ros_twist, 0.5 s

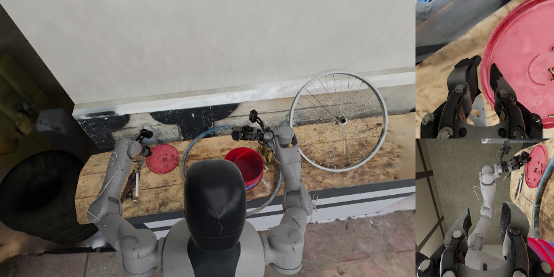R 547 -122 244, 19 98 0, 0 0 -100, 41. L 579 354 14, 39 -18 -90, -42 -91 0, 11. Camera -117 0 1199, 55 1 -83, -3 -100 -3

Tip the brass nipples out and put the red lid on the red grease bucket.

right_twist: {linear: {x: 0.000, y: 0.000, z: 0.000}, angular: {x: 0.00, y: 0.00, z: 0.00}}
right_gripper: {position: 0.040}
left_twist: {linear: {x: 0.001, y: -0.025, z: 0.069}, angular: {x: 0.00, y: 0.00, z: 0.00}}
left_gripper: {position: 0.000}
